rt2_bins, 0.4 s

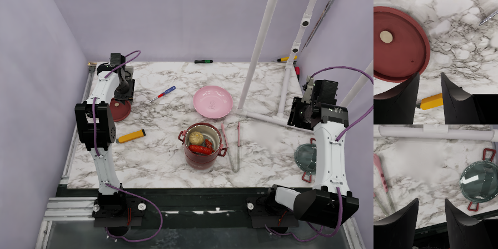R 259 -370 222, 54 -14 -83, -25 -97 1, 39. L 454 303 84, 31 -3 -95, -5 -100 1, 31. Camera -169 51 972, 49 -2 -87, -1 -100 1

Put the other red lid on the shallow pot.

0 128 128 128 128 128 128 142 127 128 127 129 129 128 160
